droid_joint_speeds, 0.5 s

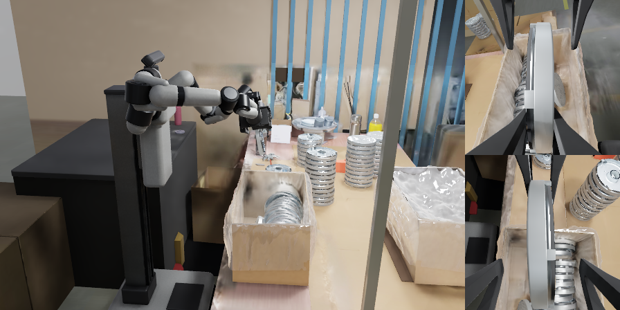R joints -73 79 -60 -112 45 5 -62, 422 -158 430, 13 70 -70, 98 -1 17, 70. L joints -25 34 -20 -136 21 44 -57, 426 -71 411, 7 -90 -42, -98 1 -18, 20. Camera 467 -1694 889, -9 94 -34, 100 9 0

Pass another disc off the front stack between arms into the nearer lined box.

[-0.01, 0.00, 0.01, -0.01, 0.00, 0.00, 0.00, 1.00, 0.00, 0.00, 0.00, 0.00, 0.00, 0.00, 0.00, 1.00]
